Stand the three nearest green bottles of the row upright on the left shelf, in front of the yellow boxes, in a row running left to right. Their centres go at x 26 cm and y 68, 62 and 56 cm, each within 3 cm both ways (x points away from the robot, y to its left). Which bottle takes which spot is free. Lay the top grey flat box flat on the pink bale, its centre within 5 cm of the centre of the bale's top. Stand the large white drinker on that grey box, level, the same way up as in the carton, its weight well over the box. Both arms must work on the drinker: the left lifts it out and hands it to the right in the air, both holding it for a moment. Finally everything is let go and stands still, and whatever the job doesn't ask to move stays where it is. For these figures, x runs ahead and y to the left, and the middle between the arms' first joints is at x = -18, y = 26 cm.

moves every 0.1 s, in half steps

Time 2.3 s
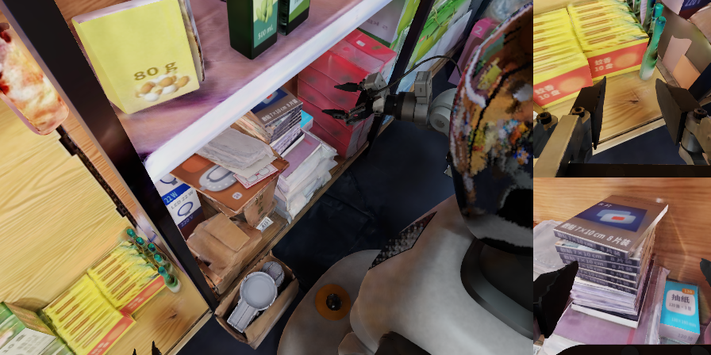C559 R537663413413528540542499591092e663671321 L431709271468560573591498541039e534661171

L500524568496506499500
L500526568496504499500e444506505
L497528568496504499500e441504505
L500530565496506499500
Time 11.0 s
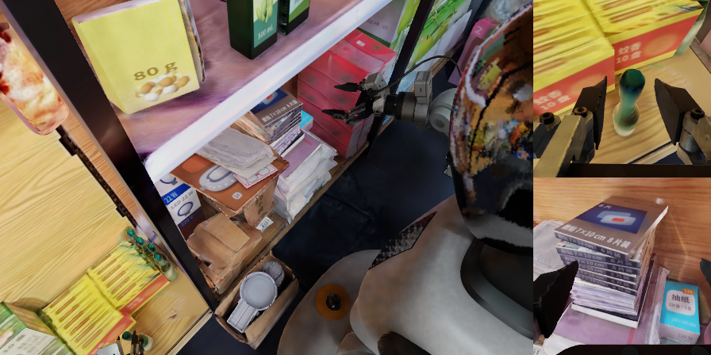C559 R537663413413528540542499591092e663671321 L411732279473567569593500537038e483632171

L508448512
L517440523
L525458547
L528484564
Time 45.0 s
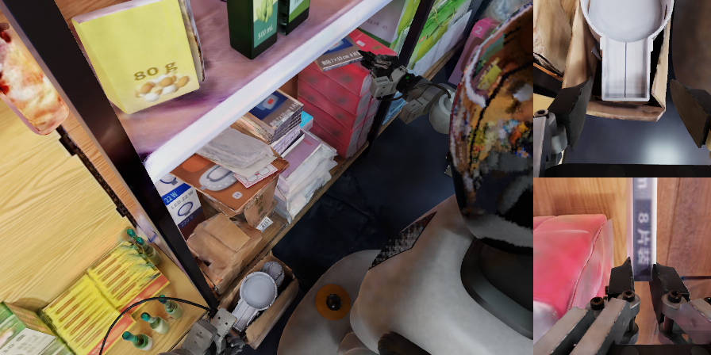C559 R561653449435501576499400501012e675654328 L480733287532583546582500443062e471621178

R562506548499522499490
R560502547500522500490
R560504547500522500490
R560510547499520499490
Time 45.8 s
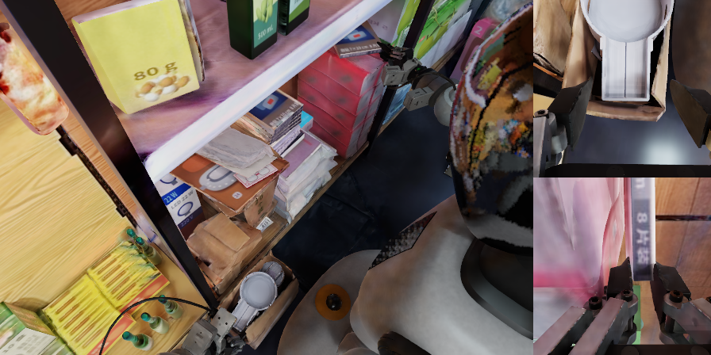C559 R578657463453510587496401509019e675655330 L480733287532583546582500443062e471621178

R499492504474500484517
R499498504469500480507
R497502503468500482500
R497502506468500482500
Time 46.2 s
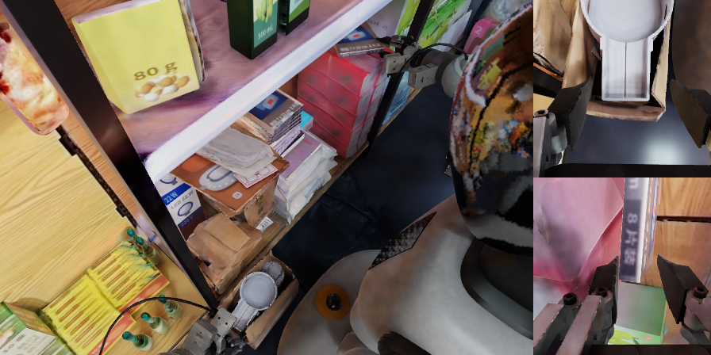C559 R578658463456537582483407533031e677647340 L480733287532583546582500443062e471621178

R508498486480500487500
R522494474491500492500
R519504474493500496500
R515500478
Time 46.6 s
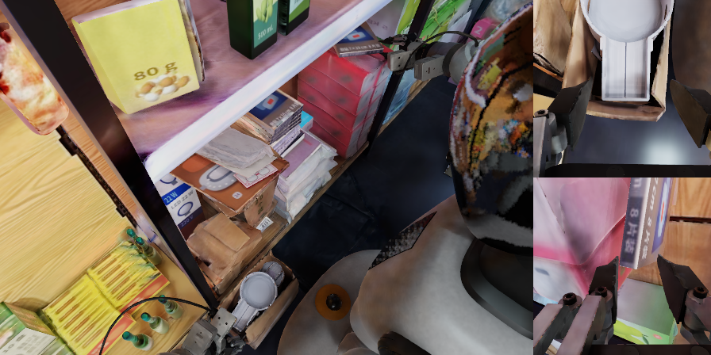C559 R580657459457545578478411540031e678644341 L480733287532583546582500443062e471621178

R515502475
R516504477
R513502482
R511502485
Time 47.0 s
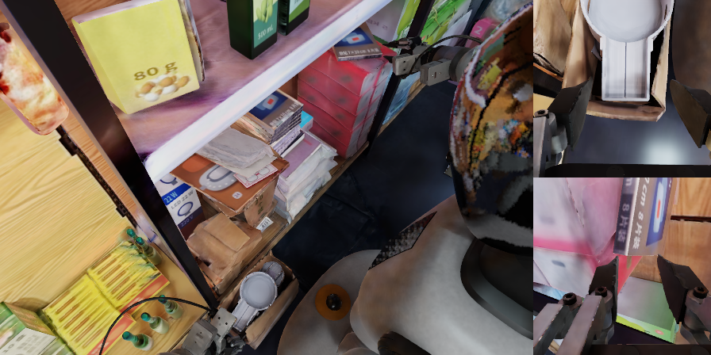C559 R582657455457545578478411540031e678645336 L480733287532583546582500443062e471621178

R509504487
R509504490
R509504490
R511502488
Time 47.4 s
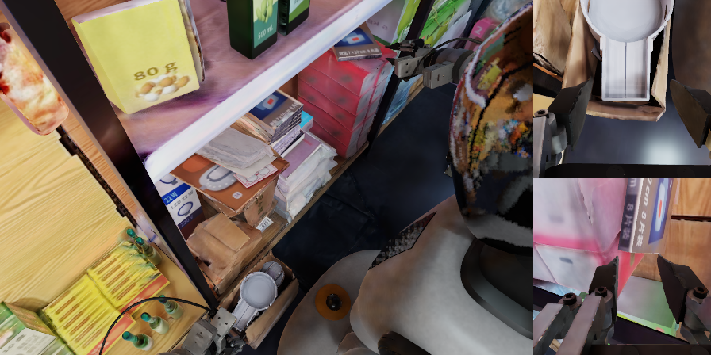C559 R583657452457545578478411540031e679646333 L480733287532583546582500443062e471621178

R510504493
R506504497
R503504500
R504504501
R504504501
R504504501
R504504501
R504504501
R504504501
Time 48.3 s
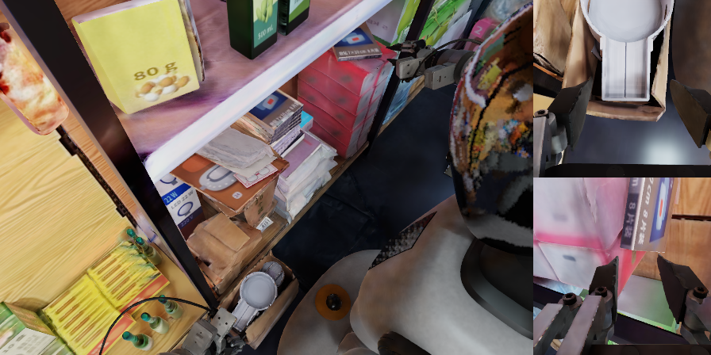C559 R584657452457545578478411540031e679646332 L480733287532583546582500443062e471622178

R503504500
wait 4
R494506486499494501500 L503510506
R487512472496488504500 L505520513
R480520454493482507500 L509538522
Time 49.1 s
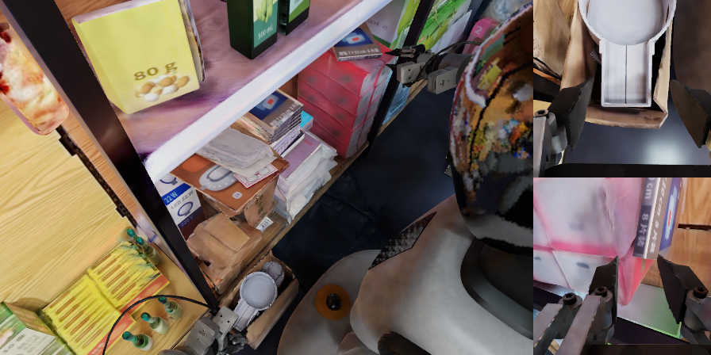C559 R582660448452547574477412541031e679647328 L481736289532583546582500443062e472626178

R475524444492478509500 L511552526
R475526442492476509500 L512544522
R475526442492476509500 L506532514
R476530443490478507500 L503526511
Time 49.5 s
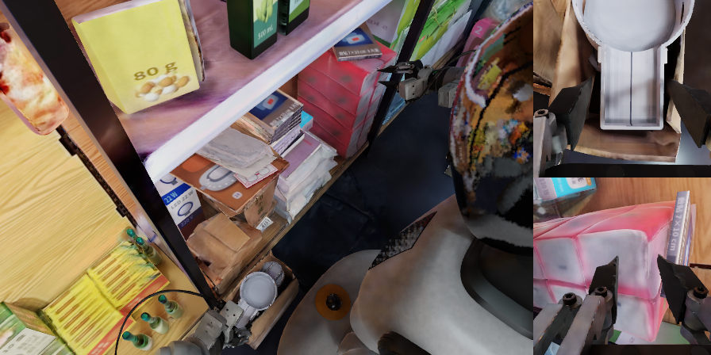C559 R576665435437547561475413541031e679648319 L483744293532583546582500443062e473636181

R474530443489478509500 L506526511
R471530443489480509500 L505516507499500499460
R471532446488482508500 L501508501499500499460
R464534448486486506500 L496504499500500500460
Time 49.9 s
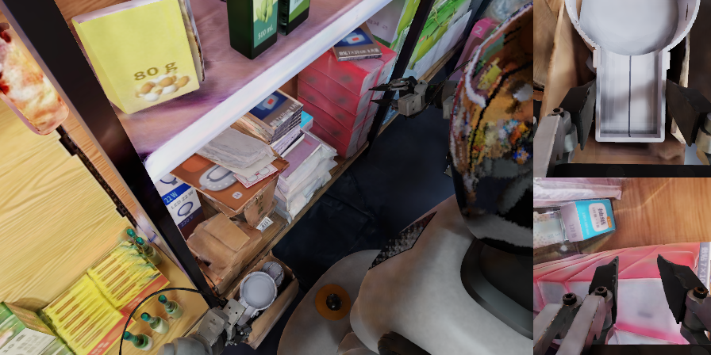C559 R570672424426548547473415545031e679647316 L484746294533583546582499442053e473640182

R464534451486488503500 L499504499500500500460
R458532448485488505500 L499504499500500500460
R455532448485488505500 L499504499
R455532448485490502500 L499502499
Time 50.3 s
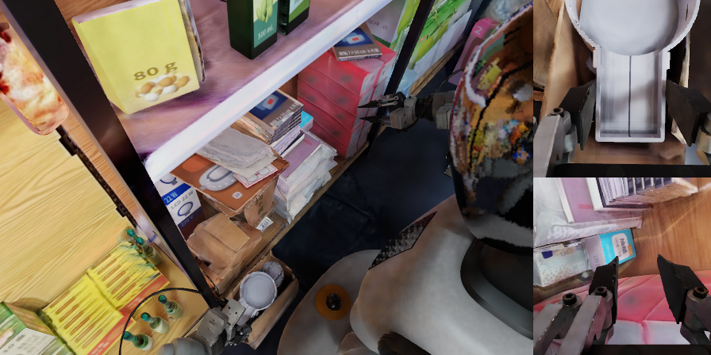C559 R562679414422551536472419552031e679646317 L484746294533582546582499442053e473639182

R454530447485490502500
R452530445485488505500 L499494499
R454530450485490505500 L499484499
R455530451485490505500 L500462500
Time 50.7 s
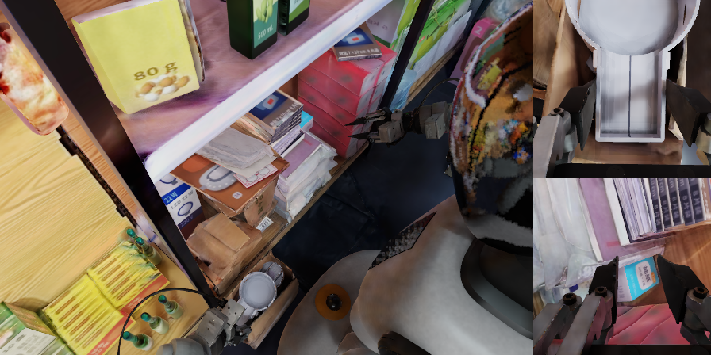C559 R554686403419552525470425559031e680646321 L484744294533583546582499443053e473637181

R454530450485490505500 L500446503
R455530451485490505500 L500440503
R455530451485490505500 L500440503
R457532452485490502500 L503446506
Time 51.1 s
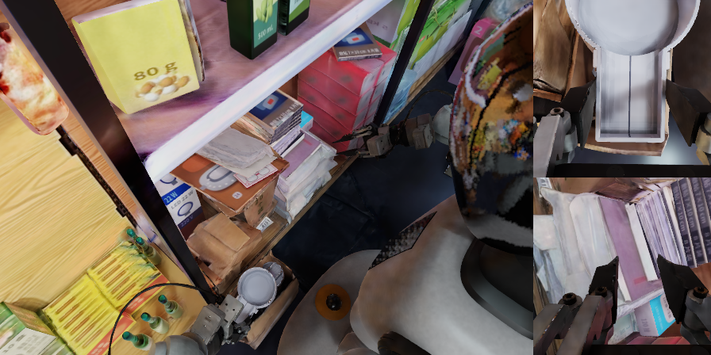C559 R545693393416552513467431565031e679647326 L484732294533583546582499443053e471630179

R457532452485490502500 L505450507
R455530451485490505500 L509464511
R455530451485492505500 L511476515e504510498
R457528449485494502500 L514482518e506520500
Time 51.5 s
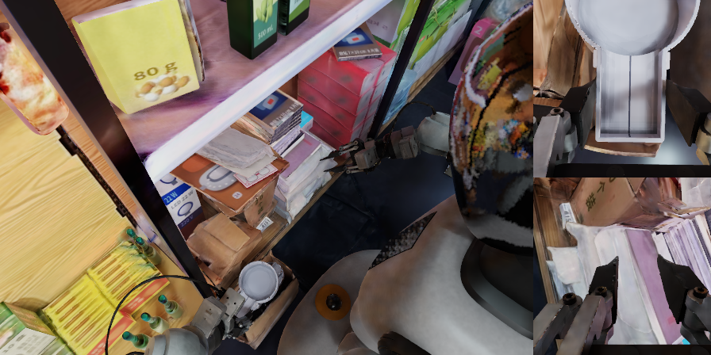C559 R537700382414552502464438570031e677650332 L485726296533583546582499443053e471627179

R457524449485494502500 L515486519
R455518445485496502500 L514488518
R455516445484498499500 L514486518
R455508440486500498500 L508490512
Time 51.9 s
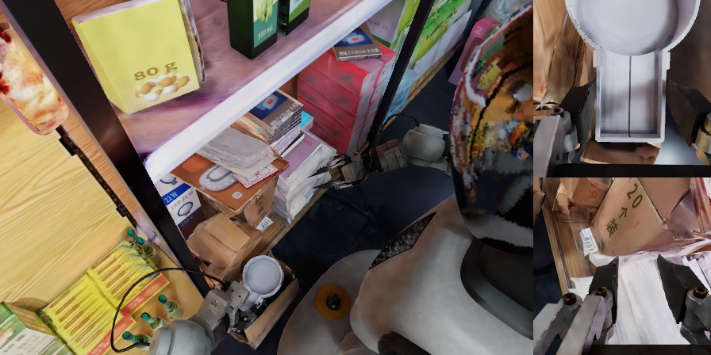C559 R529705372415552495463447576031e674654337 L488724299533583546582499443053e472630179

R455502440486502498500 L505494507
R453500438486502498500
R453498438486502498500
R453498438484504496500
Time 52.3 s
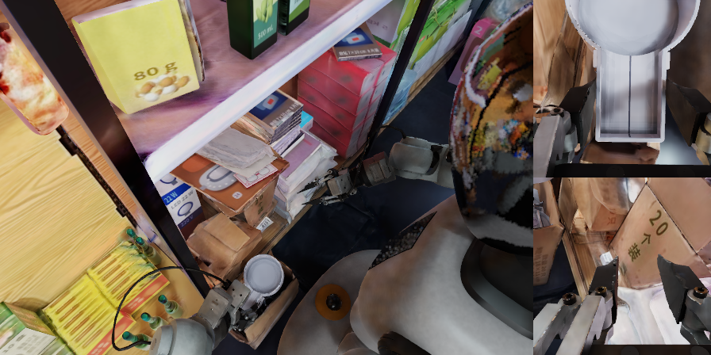C559 R520707359417555492464457582031e669660339 L488723299533583546582499442053e472631180

R453498438484504496500
R452496437486502498500
R453498438487504496500
R453498438487504496500
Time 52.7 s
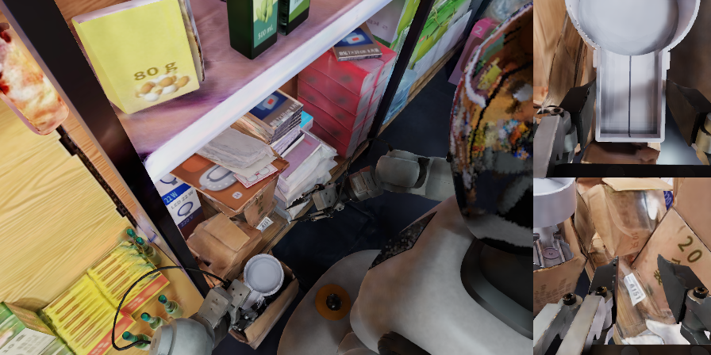C559 R512708347419557489465467588031e662670339 L488723299533583546582499442053e472631180

R455496437486504498500
R455498440486504498500
R453498438484504496500
R457498444486504498500
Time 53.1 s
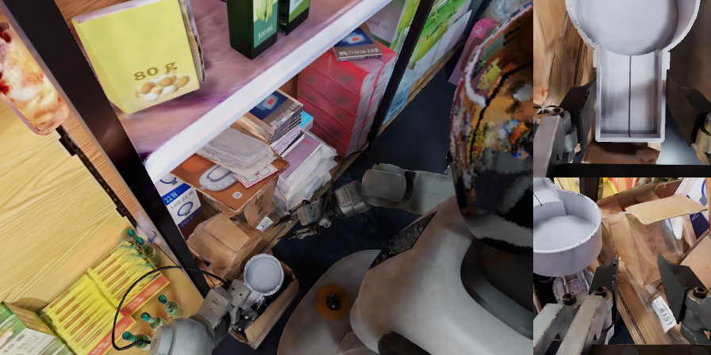C559 R503709335420559486467478592031e652679336 L488723299533583546582499442053e472631180

R464500453489502498500e453540465
R472502463491502498500e460532463
R476500470491502498500
R482500475493502499500
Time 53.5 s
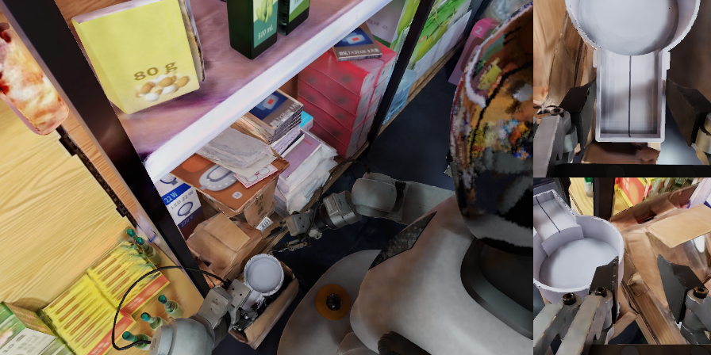C559 R498709327421559483468485594031e645686330 L488723299533583546582499442053e472631180

R485500484
R488500486496502499500e477516457
R490500491e475518447
R490500491
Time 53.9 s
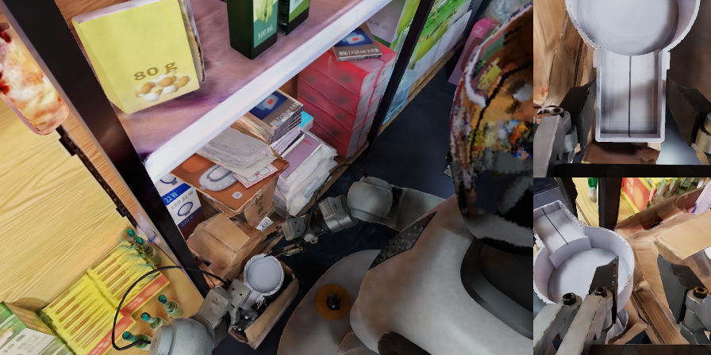C559 R496709324421559482469487594031e641688322 L488723299533583546582499442053e472631180

R493502493499502499500 Le494490503
R494502492497502497500e483508465 Le494490503
R494500489
R496500496
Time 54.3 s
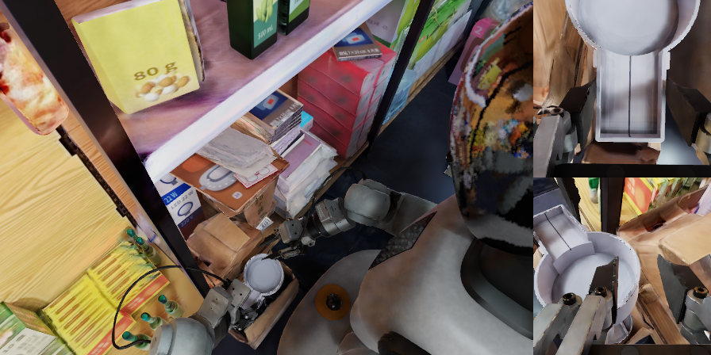C559 R494710323422560482470488595031e638690317 L488723300533583546582499442053e471630180

hold
hold
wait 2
R493510499
R487518499
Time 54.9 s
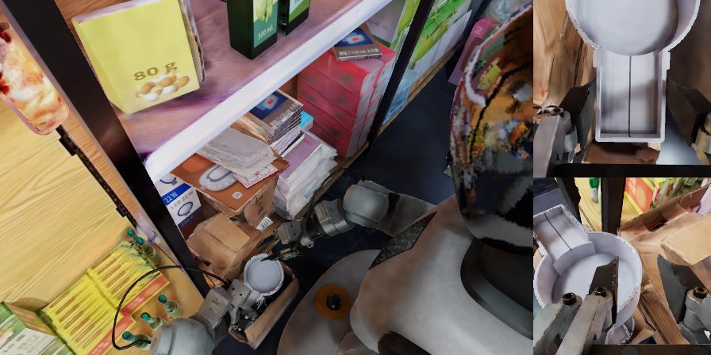C559 R494711322422560482470489595031e637690316 L488723299533583546582499442053e471630180

R480524498
R479526499
R480524498e487504485
R484520499e489504485
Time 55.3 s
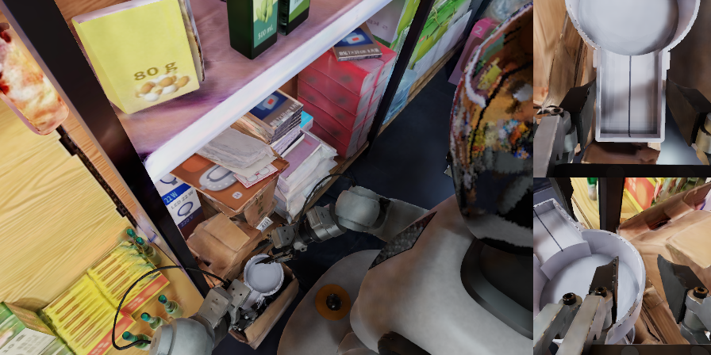C559 R490716322422560482470489595031e634691314 L488723299533583546582499442053e471630180

R489514500
R492514503
R492512503
R493512502501502501500
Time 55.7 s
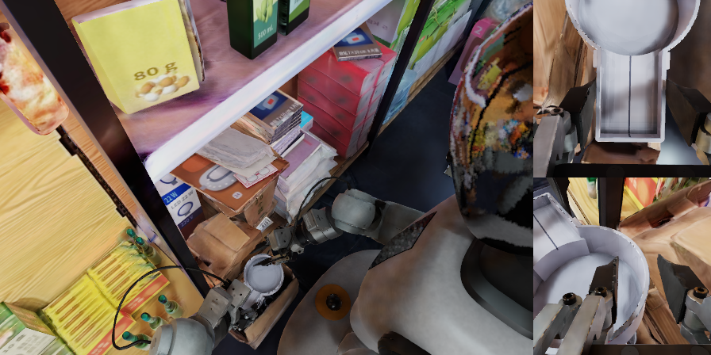C559 R489719322422560483470489595031e633692313 L488723299533583546582499442053e471630180

R493512502
R497512497
R499506499500500500469
R499500499500500500469e503500511
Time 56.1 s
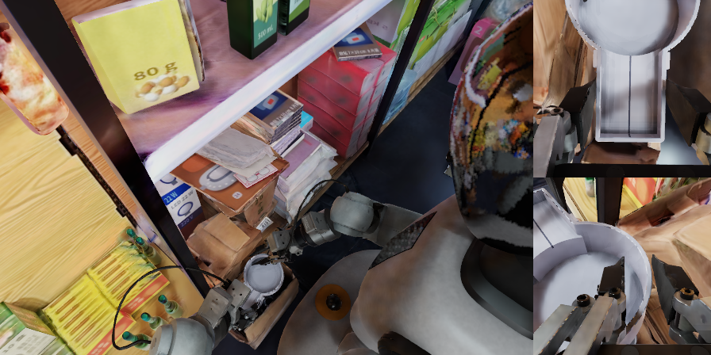C559 R488721322422560483471488595016e633691312 L488723299533582546582499442053e471630180

R497498500501500501479e503500511
R500498497500498500489 L497502500
R500498497499498501489
R500498497499498501490
